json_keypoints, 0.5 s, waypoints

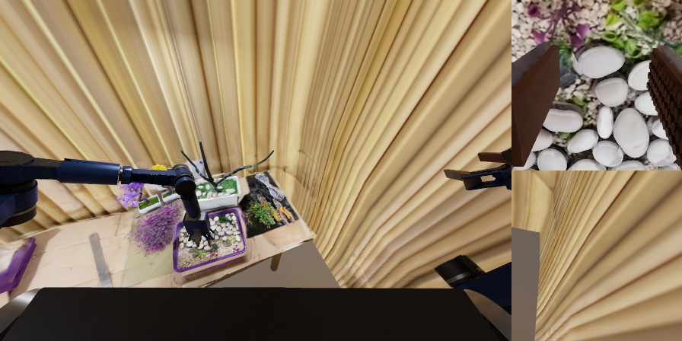R 333 -509 555, 80 0 -60, 28 -88 38, 75. L 329 217 97, -14 -1 -99, -4 100 0, 41. Base. Camera 21 -2 844, 71 0 -70, 0 -100 0
{"right": {"points": [236.8, -508.3, 627.1, 319.2, -466.8, 536.7, 346.3, -550.7, 573.2]}, "left": {"points": [345.4, 217.6, 215.5, 327.2, 247.3, 96.7, 329.9, 186.2, 96.7]}, "base": [0.0, 0.0, 0.000]}

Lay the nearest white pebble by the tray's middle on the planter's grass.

{"right": {"points": [236.9, -508.5, 627.3, 319.2, -467.0, 536.9, 346.3, -550.8, 573.4]}, "left": {"points": [328.2, 213.3, 181.4, 309.4, 242.6, 62.6, 312.4, 182.2, 62.6]}}
